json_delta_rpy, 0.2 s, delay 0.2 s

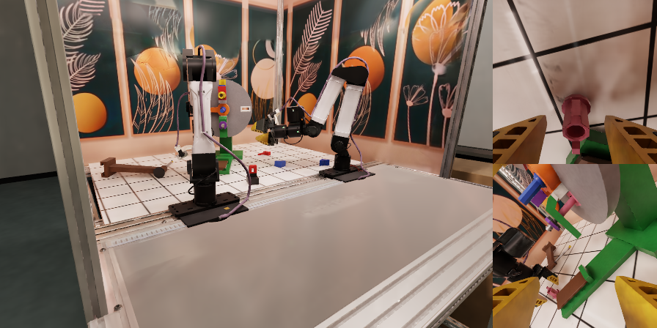R 277 -71 148, 77 63 -12, 42 -63 -65, 70. L 269 189 31, -1 -1 -100, 97 -23 -1, 52. Camera -667 608 328, 80 -54 -26, -55 -83 0

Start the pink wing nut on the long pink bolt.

{"left": {"position": {"x": -0.2, "y": 0.3, "z": 0.3}}}
